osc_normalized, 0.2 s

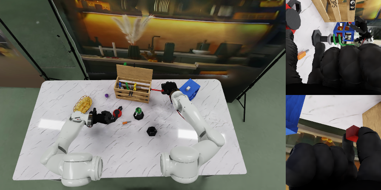R 587 -228 138, 15 63 -76, -97 23 0, 16, tips 4 -132 190, 6 -170 191, 10 -130 121, 20 -128 110, 29 -125 98. L 425 157 93, 71 -38 -60, -23 -92 30, 43, tips -51 128 184, -47 192 185, -16 137 116, -2 136 108, 9 134 100. Camera -108 -41 1298, 50 -2 -87, -4 -100 0

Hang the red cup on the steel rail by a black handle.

[0.000, 0.000, 0.000, 0.000, 0.000, 0.000, 1.00, 0.000, 0.000, 0.000, 0.000, 0.000, 0.000, 0.000, 0.000, 0.000, 0.000, 0.000, 0.000, 0.000, 0.000, 0.000, -0.086, 0.068, -0.150, 0.131, -0.178, -0.180, 0.07, 0.000, 0.000, 0.000, 0.000, 0.000, 0.000, 0.000, 0.000, 0.000, 0.000, 0.000, 0.000, 0.000, 0.000, 0.000]
